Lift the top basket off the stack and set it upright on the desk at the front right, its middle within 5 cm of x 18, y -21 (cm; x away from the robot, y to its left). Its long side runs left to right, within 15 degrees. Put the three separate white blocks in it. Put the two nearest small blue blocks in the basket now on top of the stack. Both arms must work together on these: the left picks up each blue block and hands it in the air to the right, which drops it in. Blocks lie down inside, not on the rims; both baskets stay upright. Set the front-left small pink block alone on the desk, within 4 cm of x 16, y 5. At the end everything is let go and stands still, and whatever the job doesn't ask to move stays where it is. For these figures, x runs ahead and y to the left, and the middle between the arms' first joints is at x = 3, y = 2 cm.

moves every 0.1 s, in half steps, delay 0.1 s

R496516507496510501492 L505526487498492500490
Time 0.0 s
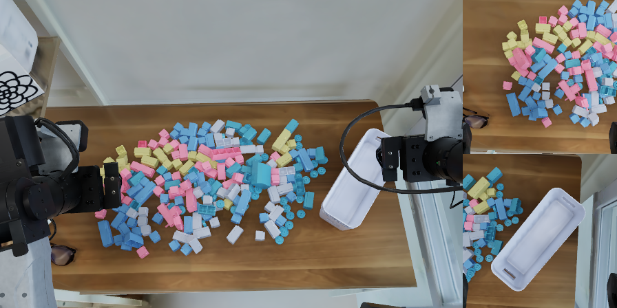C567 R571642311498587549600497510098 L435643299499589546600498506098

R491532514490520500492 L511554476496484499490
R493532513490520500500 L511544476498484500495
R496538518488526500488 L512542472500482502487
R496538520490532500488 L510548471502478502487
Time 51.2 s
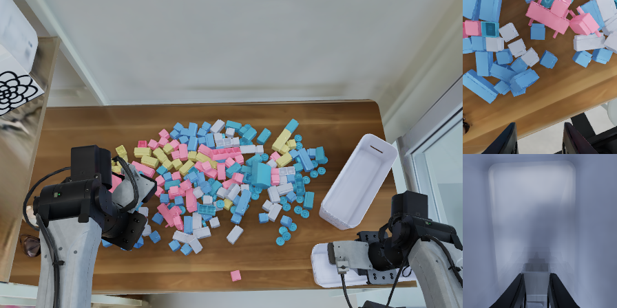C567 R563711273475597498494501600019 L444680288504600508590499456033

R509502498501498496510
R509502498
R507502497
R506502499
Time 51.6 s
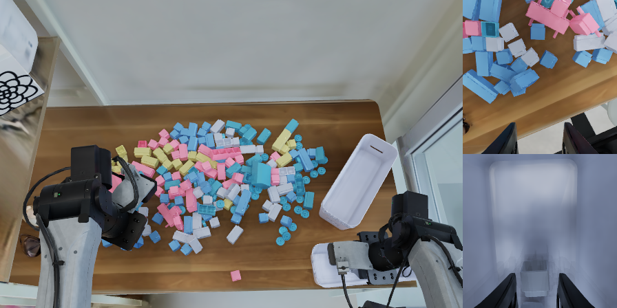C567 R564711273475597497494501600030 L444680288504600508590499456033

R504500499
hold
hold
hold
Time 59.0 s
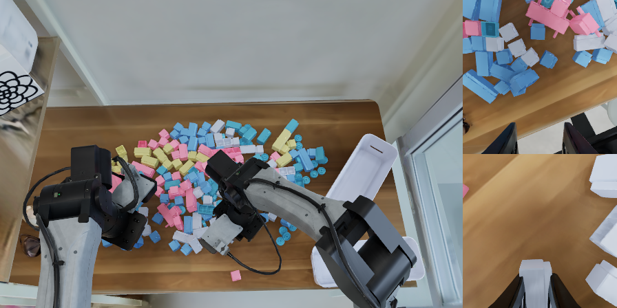C567 R496714289479594474421500561019 L444680288504600508590499456033

R507506495498500498489
R507506495498500498490
R507506495
R507506495
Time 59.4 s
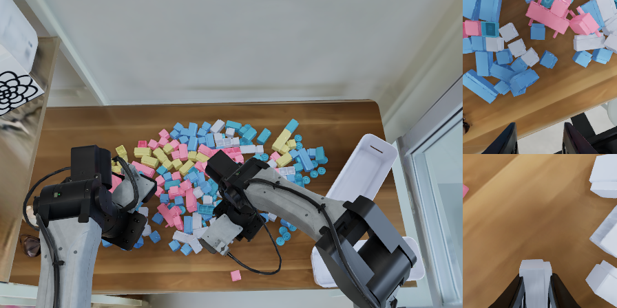C567 R496714289479594474421500561019 L444680288504600508590499456033

R507506495
R507506495
R507504495
R507506495
R507506495
R507504495
R505488503500500500490
R504470511504500503490
R512452513504504503490
R521434515504508503490
R532418515509518508490 L500500498
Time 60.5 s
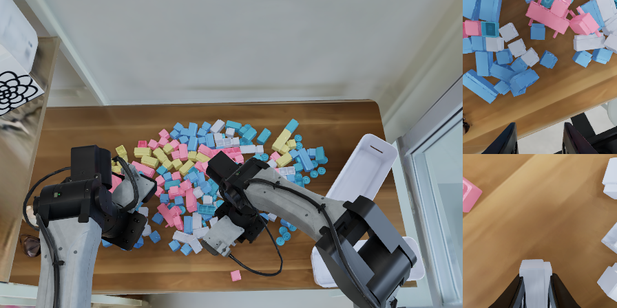C567 R498713287482594471421504561019 L444680288504600508590499456033

R544408515512528511490 L500502498500502500500
R543422507509526508490
R552436495505530503490 L505506497502508498500
R560444488502534502490 L508512493503512496500
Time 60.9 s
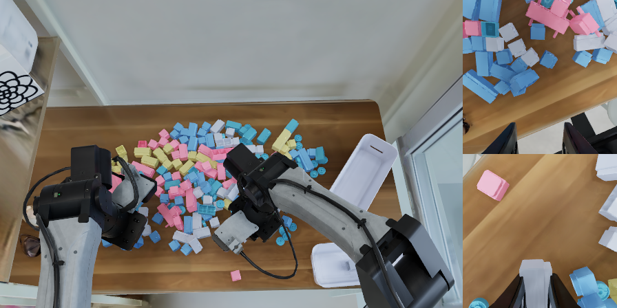C567 R504703288477594476428500570018 L444680288504600508590499456033

R560446488502534500490 L509514494505514495500
R559442490504536503490 L514518491506518493500
R564444487504538503490 L517522489508522491500
R564448487504538503490 L517522489508522491500
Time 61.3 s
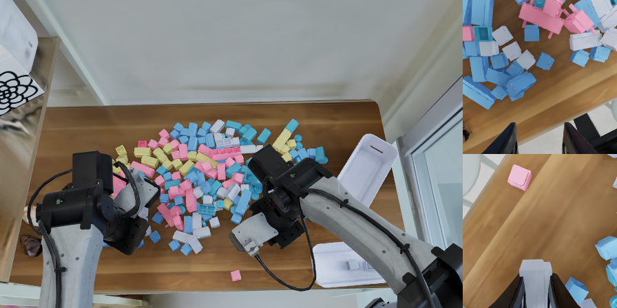C567 R514696284474594479441502581018 L445682287506599510586499450033

R566454485504538503490 L519522490508524489500
R572464480504538503490 L519522490511526488500
R570470480504536501490 L519522490508526489500
R572476480504536501490 L520522490510528490500
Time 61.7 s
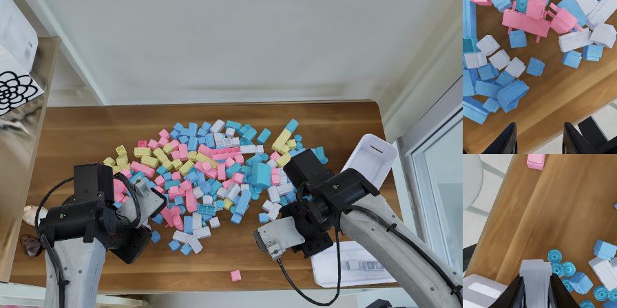C567 R526691280471594485458502591018 L447686285512598513580499440033

R576482479504536501490 L520524490511528488500
R578488477504534501490 L521524488509528488500
R576496477506532501490 L523526488511530488500
R576506477506530501490 L527530489511532486500
